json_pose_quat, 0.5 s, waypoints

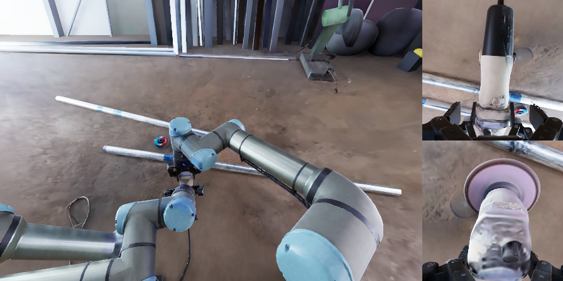R 402 159 230, -3 3 -100, 12 -99 -3, 68. L 327 152 276, 64 6 -77, -10 100 0, 88. Camera -41 66 971, 67 -3 -74, -4 -100 0
{"right": {"position": [0.402, 0.159, 0.230], "rotation": [0.015, -0.998, -0.059, 0.016], "gripper": 0.068}, "left": {"position": [0.327, 0.152, 0.276], "rotation": [0.342, -0.048, 0.939, 0.015], "gripper": 0.088}}

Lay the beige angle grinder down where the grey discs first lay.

{"right": {"position": [0.402, 0.159, 0.233], "rotation": [0.017, -0.998, -0.059, 0.014], "gripper": 0.028}, "left": {"position": [0.385, 0.160, 0.206], "rotation": [0.334, -0.020, 0.942, 0.008]}}
